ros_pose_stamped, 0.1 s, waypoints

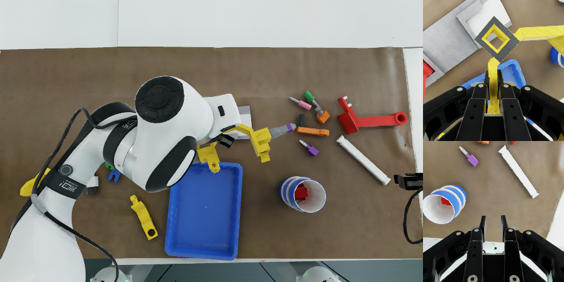R 431 -455 308, 0 0 -100, 8 -100 0, 25. L 546 -9 227, -2 -24 -97, -49 -85 22, 11. Camera 459 2 858, 12 0 -99, -1 -100 0
right_pose: {position: {x: 0.4305, y: -0.4548, z: 0.3075}, orientation: {x: 0.999, y: 0.039, z: 0.001, w: 0.002}}
right_gripper: {position: 0.0255}
left_pose: {position: {x: 0.5459, y: -0.0095, z: 0.2272}, orientation: {x: 0.960, y: -0.251, z: 0.021, w: 0.119}}
left_gripper: {position: 0.0113}

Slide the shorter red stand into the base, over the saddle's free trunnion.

right_pose: {position: {x: 0.4302, y: -0.4547, z: 0.3077}, orientation: {x: 0.999, y: 0.043, z: -0.001, w: -0.001}}
right_gripper: {position: 0.0256}
left_pose: {position: {x: 0.5789, y: -0.0166, z: 0.2040}, orientation: {x: 0.930, y: -0.349, z: 0.097, w: 0.064}}
left_gripper: {position: 0.0001}
